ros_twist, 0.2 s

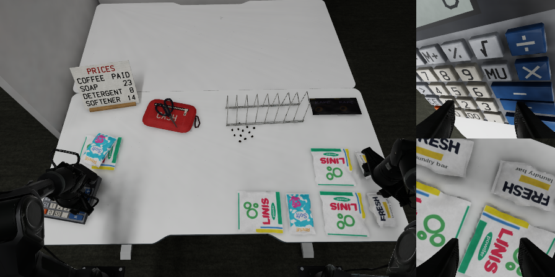R 258 -470 143, 7 -21 -98, -94 -33 0, 51. L 227 453 42, -7 43 -90, -47 -81 -35, 52. Camera 14 -7 861, 48 2 -88, 0 -100 -2

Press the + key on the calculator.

right_twist: {linear: {x: 0.000, y: 0.000, z: 0.000}, angular: {x: 0.00, y: 0.00, z: 0.00}}
right_gripper: {position: 0.052}
left_twist: {linear: {x: -0.004, y: 0.006, z: 0.075}, angular: {x: 0.01, y: 0.00, z: 0.01}}
left_gripper: {position: 0.052}
